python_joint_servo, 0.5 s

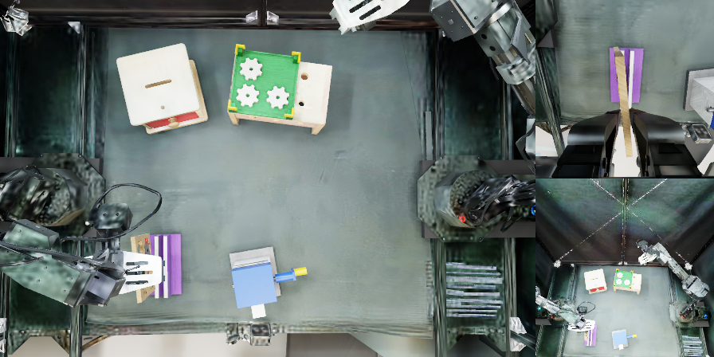R joints -46 8 -23 4 94 13, 288 -153 301, 8 15 -98, -54 83 9, 0. L joints -26 -18 28 -4 76 -119, -140 233 184, -9 -2 -100, 5 -100 2, 8. Camera -2 2 884, 6 -2 -100, 0 -100 2
right.servo_j([-0.800, 0.144, -0.402, 0.071, 1.648, 0.229])
right.gripper.move(0.000)
left.servo_j([-0.450, -0.306, 0.490, -0.079, 1.322, -2.072])
left.gripper.move(0.008)

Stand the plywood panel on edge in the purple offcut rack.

left.servo_j([-0.514, -0.243, 0.449, -0.058, 1.323, -2.120])
left.gripper.move(0.000)
